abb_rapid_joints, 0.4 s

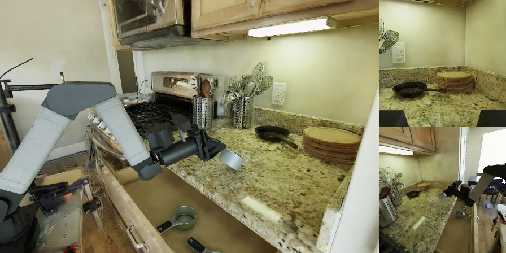R joints -6 129 59 83 0 0, 571 -64 100, 97 -11 23, -11 -99 0, 24. Camera 222 -498 361, 45 83 -33, 87 -48 -3
MoveAbsJ [-6.5,129.1,59.2,82.9,-0.2,0.0], vmax, fine, tool0;
g_MoveTo 24.1;

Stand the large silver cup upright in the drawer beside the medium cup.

MoveAbsJ [-6.5,128.1,57.9,83.4,-0.3,-0.2], vmax, fine, tool0;
g_MoveTo 19.3;
